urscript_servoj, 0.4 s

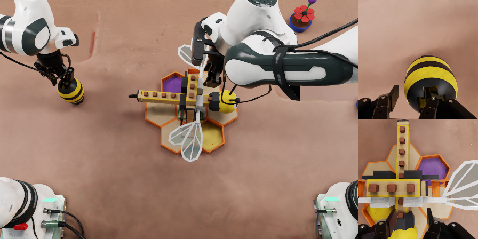R joints 29 4 19 -125 12 140 -45, 369 -61 224, 1 26 -97, 100 -8 -1, 52. L joints -28 6 18 -137 2 129 5, 414 466 100, -26 8 -96, -28 -96 0, 46. Camera -89 19 1042, 36 1 -93, 0 -100 -2
servoj([0.5078, 0.0693, 0.3361, -2.1799, 0.2022, 2.4472, -0.7770]) # right
rq_move(105) # right
servoj([-0.4961, 0.1074, 0.3113, -2.3992, 0.0298, 2.2478, 0.0832]) # left
rq_move(121) # left

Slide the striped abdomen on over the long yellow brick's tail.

servoj([-0.4953, 0.0975, 0.3120, -2.4050, 0.0286, 2.2472, 0.0830]) # left
